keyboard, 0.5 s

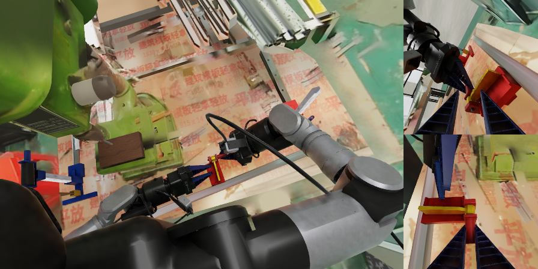R -12 781 153, -73 65 -21, -28 0 96, 16. L -57 756 95, 93 17 33, 2 87 -49, 38. Camera 843, -11 95 29, 99 11 0

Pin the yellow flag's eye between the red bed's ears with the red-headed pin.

R> x16 L> a10 r3 s4
